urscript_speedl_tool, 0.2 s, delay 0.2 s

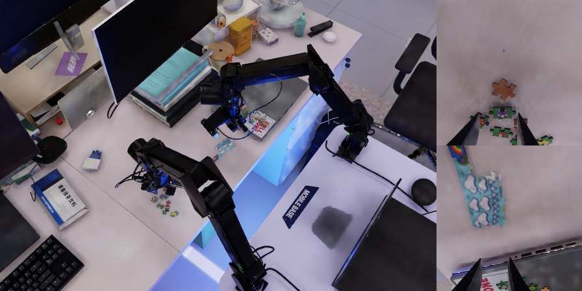R 46 1154 826, 5 100 3, -59 1 81, 22. L -176 1194 599, 0 100 2, 98 1 -19, 34. Camera 1219, 0 84 55, 100 0 0

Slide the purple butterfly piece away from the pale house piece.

speedl(in_tool([-0.064, 0.035, -0.011, 0.05, 0.00, 1.90]), a=5) # right
rq_move(190) # right
speedl(in_tool([0.000, 0.000, 0.000, 0.01, 0.00, 0.00]), a=5) # left
rq_move(153) # left
